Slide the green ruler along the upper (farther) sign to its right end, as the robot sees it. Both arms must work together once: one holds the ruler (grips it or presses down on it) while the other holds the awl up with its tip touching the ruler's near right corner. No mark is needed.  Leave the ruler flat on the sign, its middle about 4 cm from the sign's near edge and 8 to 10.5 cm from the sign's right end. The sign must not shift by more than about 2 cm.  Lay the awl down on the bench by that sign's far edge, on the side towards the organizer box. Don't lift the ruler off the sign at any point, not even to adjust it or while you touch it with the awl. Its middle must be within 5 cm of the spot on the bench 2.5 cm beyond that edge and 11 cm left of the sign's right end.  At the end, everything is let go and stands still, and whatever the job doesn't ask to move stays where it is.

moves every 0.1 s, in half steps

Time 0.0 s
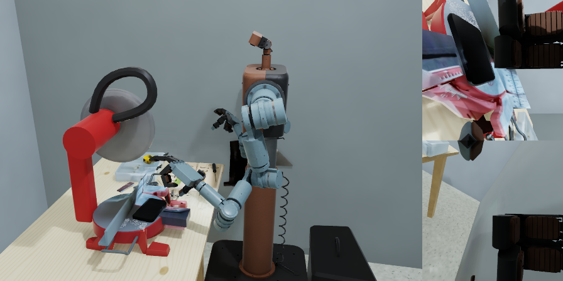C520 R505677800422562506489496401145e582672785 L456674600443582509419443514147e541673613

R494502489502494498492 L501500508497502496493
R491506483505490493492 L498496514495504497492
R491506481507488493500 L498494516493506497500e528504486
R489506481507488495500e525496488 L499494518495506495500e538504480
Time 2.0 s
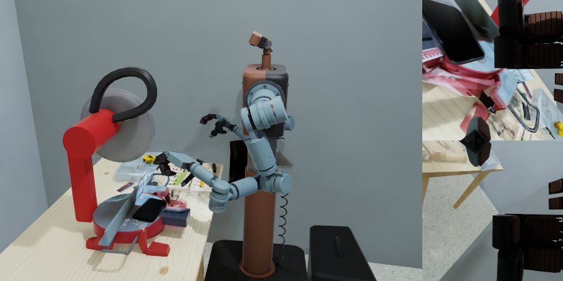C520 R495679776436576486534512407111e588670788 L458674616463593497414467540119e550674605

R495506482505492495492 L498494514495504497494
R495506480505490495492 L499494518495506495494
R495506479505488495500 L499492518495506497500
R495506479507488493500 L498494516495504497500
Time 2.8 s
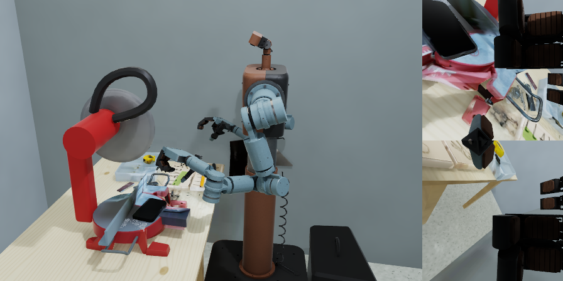C520 R493680765445582482552516416094e588670791 L458674622471595491415479548105e547675603

R495506480505488495500 L498494516495504497500
R497506482505490495500 L498494516495504497500
R497506480505490495492 L499494518495506497494
R497506478505490493492 L499494518495506497494
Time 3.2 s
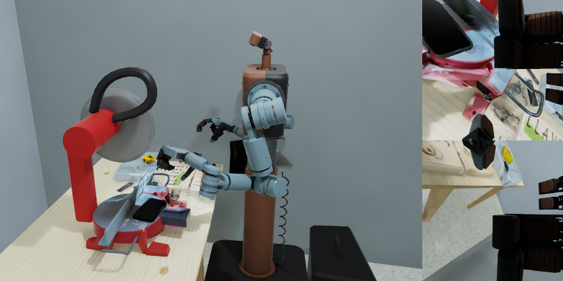C520 R493681760450584480560517422088e588670793 L458674625475596487416485552101e545675602

R499506478505490493500 L499496518495506497500
R499506480505490495500 L499496518495506497500
R497506482505490495500 L498494516497504496500
R497506482505490495492 L496494517497504496495
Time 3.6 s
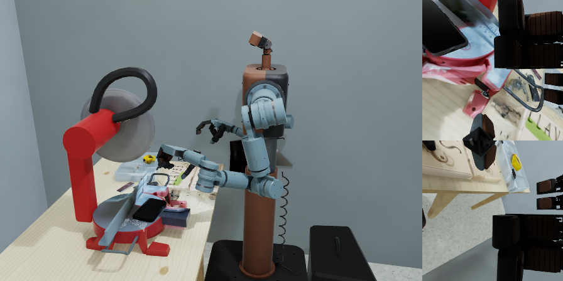C520 R492681754455587479567518428083e588670794 L458674629479596484417491556098e542675601

R499508480505490495492 L497496519495506497495
R499508478505488493500 L499496518495506497500
R499506478505488493500 L499496518495506495500
R499506482505492495500 L498496516495506497500
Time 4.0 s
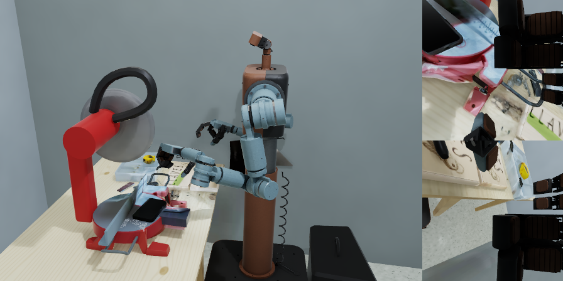C520 R492682748460589479575518436076e587670796 L458675632482596480420498559093e538675601

R501508482505490495493 L499496518496506499494
R501508480505488495493 L499498520497506496494
R501508480505490495500 L499498520497506494500
R501508480505490493500 L499498520495506495500
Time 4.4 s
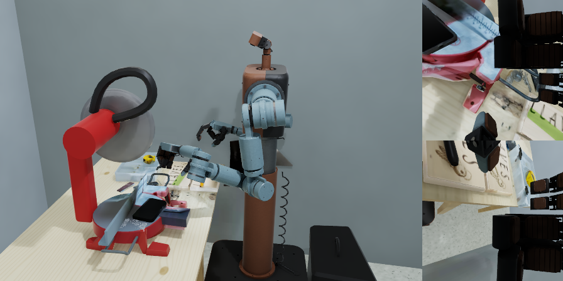C520 R493683742465592479581518444069e587670797 L459675635486596476422504562086e534674601

R501508482505490493500 L498496516495506497500
R501508482505490495492 L499498522495506497495
R501508482505490495492 L498502529495506497495
R503508481505490495500 L500504530497506496500
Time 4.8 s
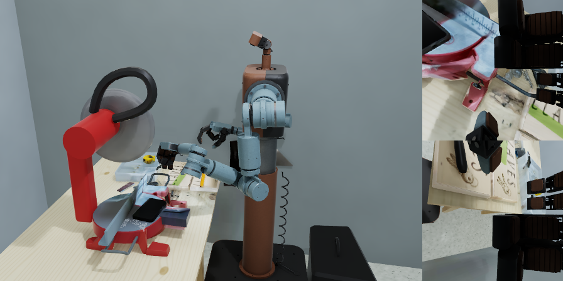C520 R494684737471594480586517452060e586669798 L459677639488595471425510565081e531673602

R503508479503490495500 L501504532497506496500
R501510482503490493500 L500502530495506497500
R501506492503494495500 L499498520
R501506490504494497492 L499500520500504498495
